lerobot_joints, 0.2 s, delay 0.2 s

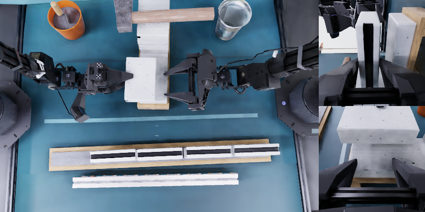R joints -12 13 56 -13 -49 6, 57 -43 89, 4 94 -34, 100 -4 -1, 54. L joints 22 23 60 25 -84 87, 70 64 112, -5 -100 0, 0 0 -100, 30. Camera -156 -11 847, 20 -1 -98, -4 -100 0
{"right_j1.pos": -11.6, "right_j2.pos": 12.5, "right_j3.pos": 56.0, "right_j4.pos": -12.6, "right_j5.pos": -48.8, "right_j6.pos": 6.3, "right_grip.pos": 80, "left_j1.pos": 22.4, "left_j2.pos": 23.1, "left_j3.pos": 59.6, "left_j4.pos": 25.4, "left_j5.pos": -83.6, "left_j6.pos": 87.1, "left_grip.pos": 44}

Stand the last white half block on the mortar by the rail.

{"right_j1.pos": -11.6, "right_j2.pos": 12.5, "right_j3.pos": 56.0, "right_j4.pos": -12.6, "right_j5.pos": -48.8, "right_j6.pos": 6.3, "right_grip.pos": 81, "left_j1.pos": 20.4, "left_j2.pos": 6.5, "left_j3.pos": 65.0, "left_j4.pos": 25.6, "left_j5.pos": -62.4, "left_j6.pos": 72.6, "left_grip.pos": 27}
